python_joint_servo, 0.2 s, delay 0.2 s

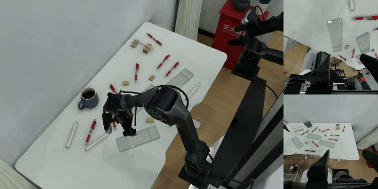R joints 3 1 -26 1 70 1, 93 -297 354, 75 7 -65, 7 -100 -3, 100. L joints 3 112 -66 -16 57 -30, 316 259 174, -16 -26 -95, 66 -75 9, 90. Camera -26 742 1232, 30 -50 -82, -86 -51 0
right.servo_j([0.048, 0.014, -0.450, 0.021, 1.217, 0.013])
right.gripper.move(0.100)
left.servo_j([0.045, 1.954, -1.155, -0.284, 1.003, -0.520])
left.gripper.move(0.090)

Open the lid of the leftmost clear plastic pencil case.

left.servo_j([0.064, 2.169, -1.232, -0.333, 0.967, -0.588])
left.gripper.move(0.088)
